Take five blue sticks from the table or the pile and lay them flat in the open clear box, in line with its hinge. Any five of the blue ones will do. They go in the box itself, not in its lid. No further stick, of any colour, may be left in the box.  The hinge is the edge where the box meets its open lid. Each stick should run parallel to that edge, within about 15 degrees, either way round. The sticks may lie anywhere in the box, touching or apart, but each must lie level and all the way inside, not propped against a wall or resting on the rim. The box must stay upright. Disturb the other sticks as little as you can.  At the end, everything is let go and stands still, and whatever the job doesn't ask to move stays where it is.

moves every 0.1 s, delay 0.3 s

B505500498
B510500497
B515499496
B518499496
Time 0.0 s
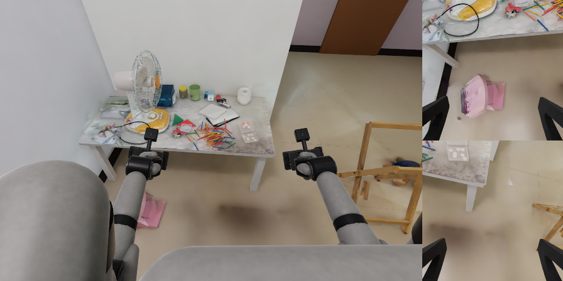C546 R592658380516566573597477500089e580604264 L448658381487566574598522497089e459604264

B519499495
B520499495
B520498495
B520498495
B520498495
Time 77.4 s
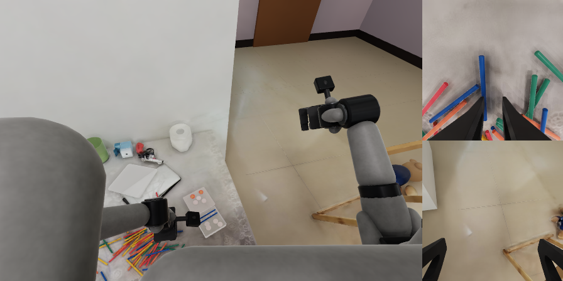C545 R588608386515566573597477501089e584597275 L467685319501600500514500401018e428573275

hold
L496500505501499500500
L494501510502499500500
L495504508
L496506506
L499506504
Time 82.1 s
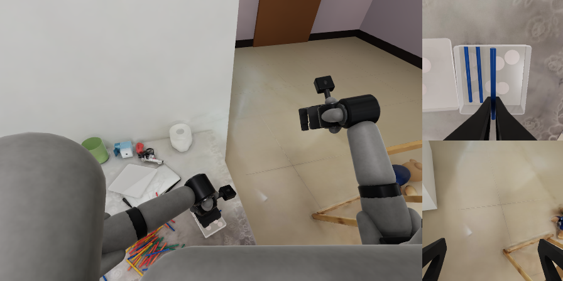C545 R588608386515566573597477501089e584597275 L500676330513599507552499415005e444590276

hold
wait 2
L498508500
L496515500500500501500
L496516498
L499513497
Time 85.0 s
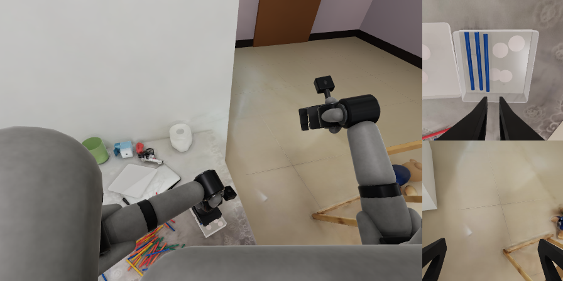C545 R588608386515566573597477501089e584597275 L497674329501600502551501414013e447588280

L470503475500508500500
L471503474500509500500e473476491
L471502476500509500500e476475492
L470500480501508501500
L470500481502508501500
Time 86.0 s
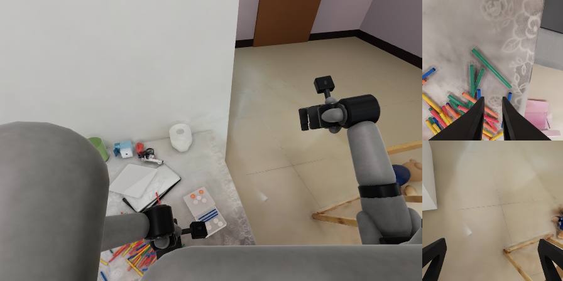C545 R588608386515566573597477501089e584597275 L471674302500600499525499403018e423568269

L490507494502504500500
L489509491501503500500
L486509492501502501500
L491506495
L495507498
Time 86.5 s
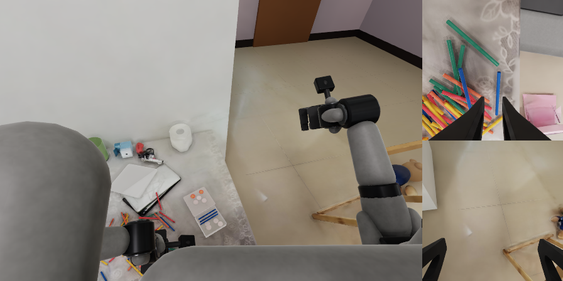C545 R588608386515566573597477501089e584597275 L463676296500600500516500401018e419563266

L496508500501501500500
L498510501
L499509502
L501509502
L502508503
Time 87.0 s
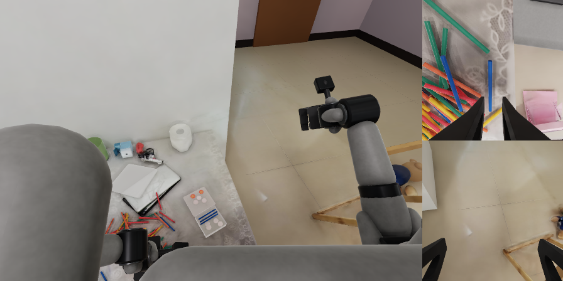C545 R588608386515566573597477501089e584597275 L460679293499600500515500401018e418563264

L502505505
L502502506
L501501507
L501501507
L501501507
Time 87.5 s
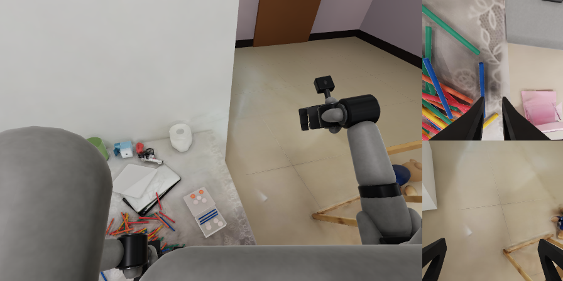C545 R588608386515566573597477501089e584597275 L460682292499600498515499401018e419564264

L501501506
L501501504
L500501502
L500501502
hold
hold
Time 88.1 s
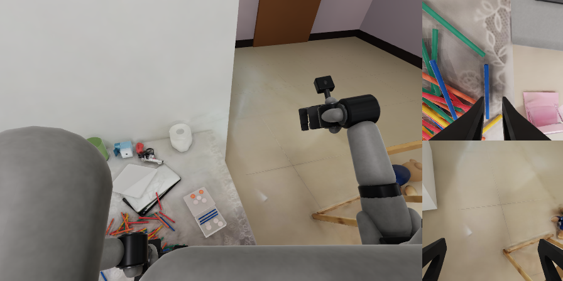C545 R588608386515566573597477501089e584597275 L460682293500600500514500401018e419565264

L502503503500501500507
L505505506500501500507
L507508505499500500505
L506509504
L503509500
L501508497
L500507496
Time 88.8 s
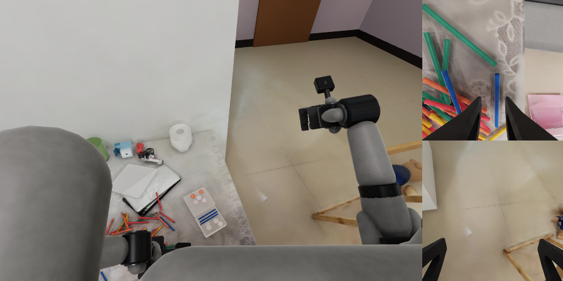C545 R588608386515566573597477501089e584597275 L462684296500600502514502401024e420567265

L500506497
L501504497499500499495
L501502498499500499495
L500502498499500500492
L499502497499500500492
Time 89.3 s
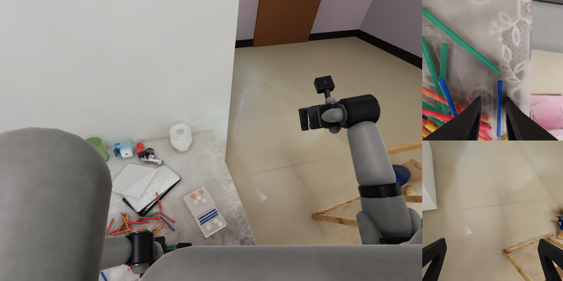C545 R588608386515566573597477501089e584597275 L462686296500600502514502401023e421569266

L499501498499500500492
L500501498499500500494
L500501498499500500495
hold
hold
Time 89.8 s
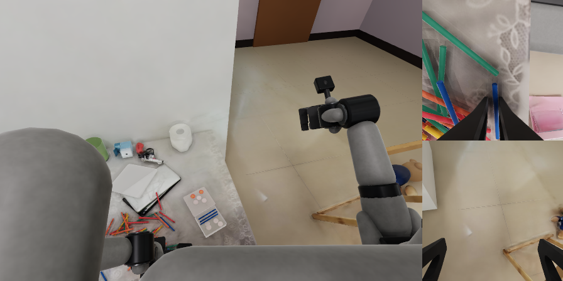C545 R588608386515566573597477501089e584597275 L462686296500600501514501401008e422569266

hold
hold
L500493500
L500484500
L501473503
L501468501500499500500
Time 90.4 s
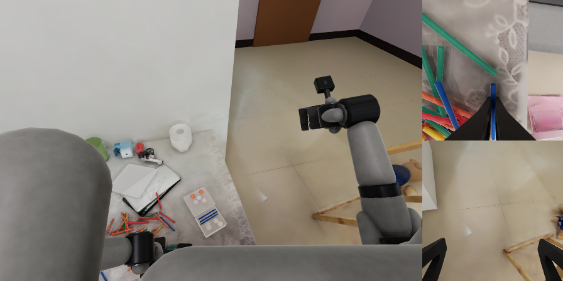C545 R588608386515566573597477501089e584597275 L462686296501600501514501401004e421568266

L509472506500496500500
L515477512500494499500
L524488518500494498500
L531494524502493497500
L534498525502493496500
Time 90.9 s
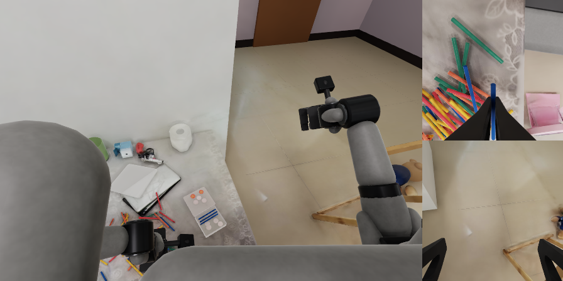C545 R588608386515566573597477501089e584597275 L464674298500600501516501401004e419563266

L533501521501493497500
L531503519500492497500
L531502521501492497500
L530502521501493497500
L531503520501493498500
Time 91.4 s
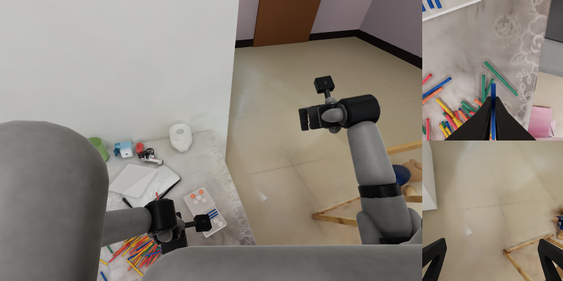C545 R588608386515566573597477501089e584597275 L479671310505600502529501404004e425571271

L531502521501492498500
L532501521500492497500
L532501520500493497500
L529502519501493497500
L521502512501495498500
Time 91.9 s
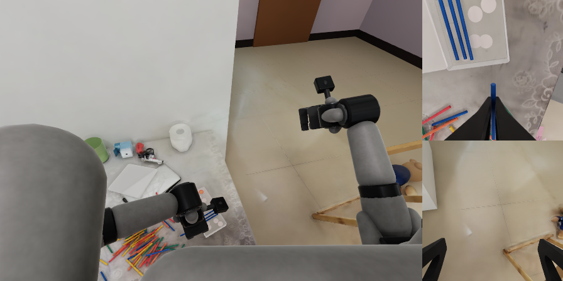C545 R588608386515566573597477501089e584597275 L492671320508600505540501408004e434580275

L515504508500496499500
L513506508500496499500
L514505510500496499500
L512504508500497499500
L508503506
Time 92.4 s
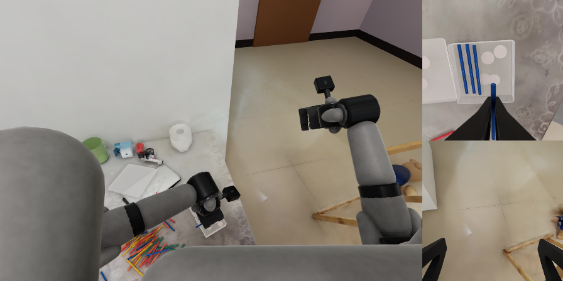C545 R588608386515566573597477501089e584597275 L502671327511599507548501412004e443587278

L504506503
L503508502
L502509503501499500500
L503508503
L503508503
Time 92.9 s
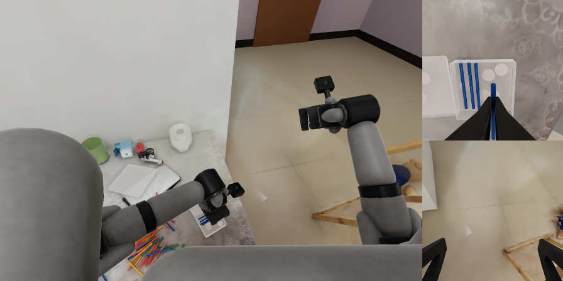C545 R588608386515566573597477501089e584597275 L506673330512599506551499414004e448589279

L502506503
L502503503
L502501503
L501502502
L500502502
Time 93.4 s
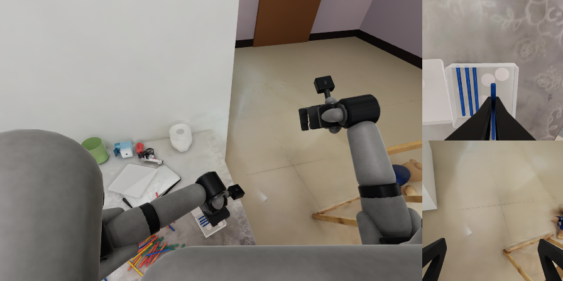C545 R588608386515566573597477501089e584597275 L507676330512599506551499414004e449590279

L500502502
L500501502
hold
hold
hold
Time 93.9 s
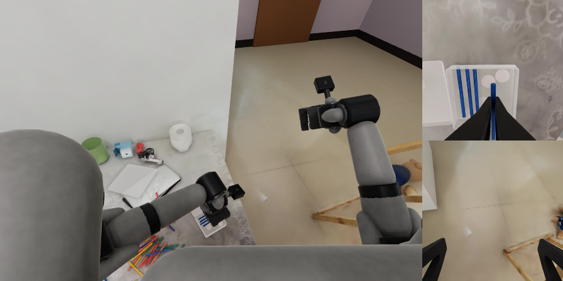C545 R588608386515566573597477501089e584597275 L507676331512599507551500414004e450591279

hold
L501507504
L502512507
L501512504
L501510501
L498509498
L496509496498500501500
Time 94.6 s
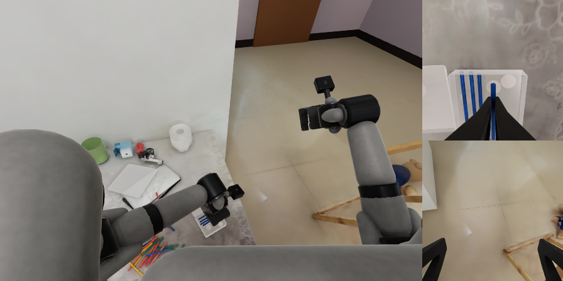C545 R588608386515566573597477501089e584597275 L507679333511599508552501414004e451591280

L496509496496500504500
L498510497496500505500
L502506499496500505500
L502504498495501506500
L501504497496501505500
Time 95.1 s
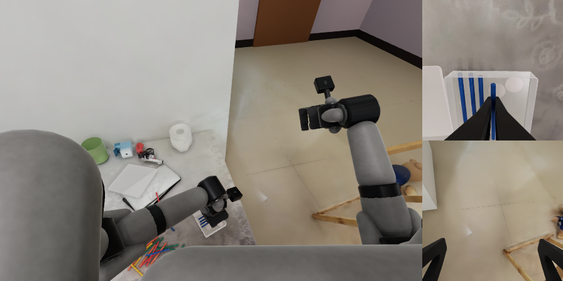C545 R588608386515566573597477501089e584597275 L505684333508599507552501415004e454592281

L502503498497501504500
L499502497498500503509
L499501497498500501509
L500500497499501500507
L500501497
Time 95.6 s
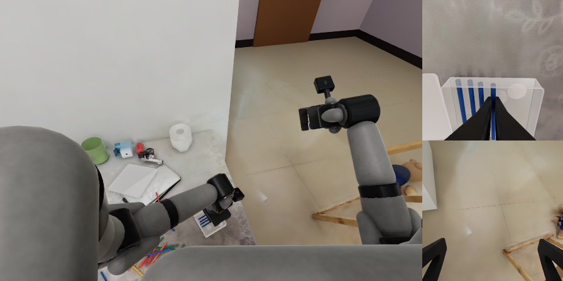C545 R588608386515566573597477501089e584597275 L506686333500600502552502415006e459591284

L500501497
hold
L500492499
L500484499
L497474499
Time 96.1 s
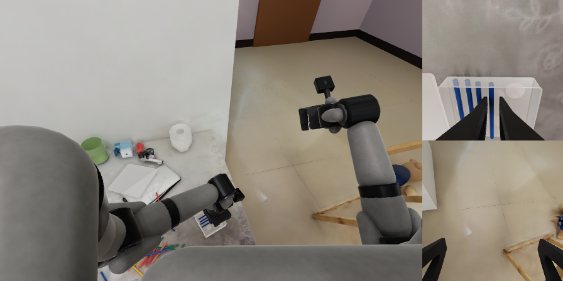C545 R588608386515566573597477501089e584597275 L506686333501600502552501415012e459591285

L492470496499502500500
L481475490500507501508
L472483486500510501508
L464494482499512501505
L463501483499513501500e466470499
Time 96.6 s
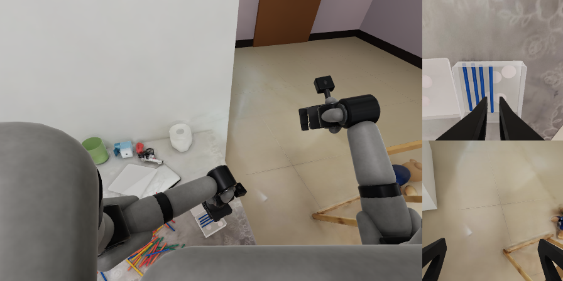C545 R588608386515566573597477501089e584597275 L505673332501600502547502412015e452586285

L464501484500513501500
L464500485501513501500
L465500485501514500500
L464502484500514500500
L464501485500514501500
